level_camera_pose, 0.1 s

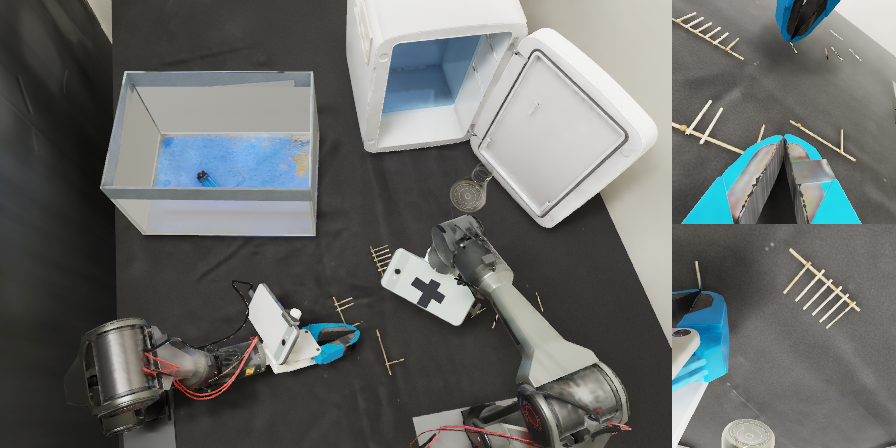R 214 943 232, 2 100 1, -85 1 53, 1. L 45 949 126, 84 46 28, 50 -46 -74, 0. Camera 968, 1 93 36, 100 -1 0
R553736308502600501415501553001 L511737282584546528550454426000

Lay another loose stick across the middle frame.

R542733304499600500426499567000
